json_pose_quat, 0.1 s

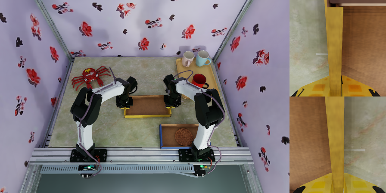R 295 -172 31, -5 6 -100, 2 -100 -6, 10. L 292 115 28, -2 4 -100, 3 -100 -4, 8. Camera -174 2 949, 51 -1 -86, -1 -100 1
{"right": {"position": [0.295, -0.172, 0.031], "rotation": [0.028, -0.999, -0.008, 0.023], "gripper": 0.010}, "left": {"position": [0.292, 0.115, 0.028], "rotation": [0.020, -1.000, -0.016, 0.009], "gripper": 0.008}}

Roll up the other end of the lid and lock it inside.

{"right": {"position": [0.303, -0.173, 0.031], "rotation": [0.000, -1.000, -0.009, 0.009], "gripper": 0.000}, "left": {"position": [0.293, 0.114, 0.023], "rotation": [0.029, -0.999, -0.018, 0.003], "gripper": 0.000}}
